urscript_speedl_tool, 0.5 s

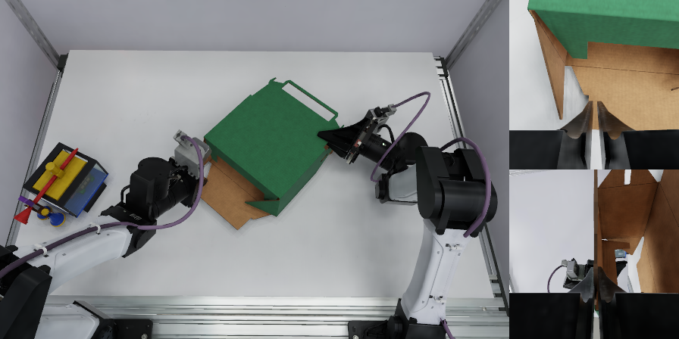R 167 742 430, -83 -2 55, -9 99 -10, 3. L -120 787 332, 51 51 69, 81 -1 -59, 0. Camera 860, 0 91 42, 100 0 0

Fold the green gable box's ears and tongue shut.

speedl(in_tool([0.001, 0.000, -0.001, 0.00, 0.00, 0.00]), a=5) # right
rq_move(255) # right
speedl(in_tool([-0.032, -0.104, 0.017, 0.01, -0.01, -0.01]), a=5) # left
rq_move(255) # left
